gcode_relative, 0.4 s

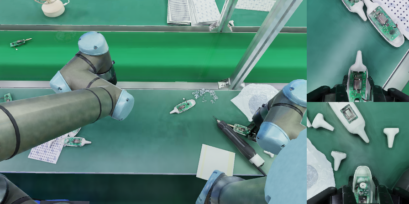R 326 -368 15, -1 0 -100, -93 37 0, 34. L 465 173 33, 0 0 -100, 86 51 0, 35. Camera 73 2 770, 45 0 -89, 1 -100 0

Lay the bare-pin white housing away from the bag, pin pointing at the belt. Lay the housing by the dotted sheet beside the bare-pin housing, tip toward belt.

T1 G91 G1 X0.5 Y-0.2 Z47.2 A0.0 B-0.1 C-0.2 S0.0
T2 G91 G1 X0.0 Y6.5 Z11.1 A0.0 B0.2 C-2.7 S0.1
